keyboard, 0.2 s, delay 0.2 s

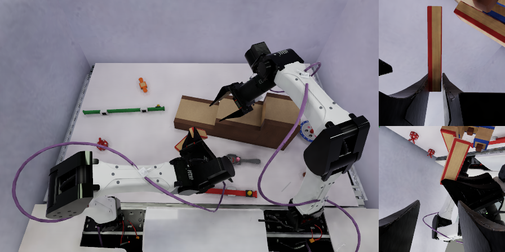R 82 595 405, -67 74 -9, 50 36 -78, 53. L 3 645 351, 6 40 91, -83 53 -17, 15. Camera 836, -2 86 51, 100 2 0

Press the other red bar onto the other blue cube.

R> a4 f3 z2 L> x15
